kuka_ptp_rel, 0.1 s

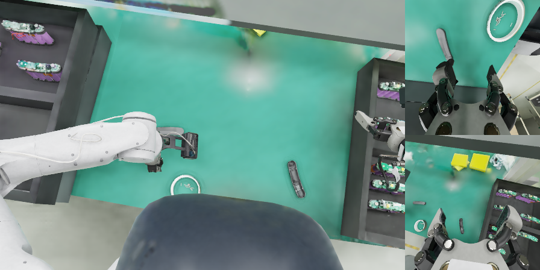R joints -66 16 63 -124 13 13 18, 458 -345 368, 77 22 -59, 25 -97 -4, 121. L joints 22 -41 -1 -112 32 -16 -71, 308 166 127, 1 -6 -100, -99 -14 0, 69. Camera 183 18 1068, 22 3 -98, 16 -99 0

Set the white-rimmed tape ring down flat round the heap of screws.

END
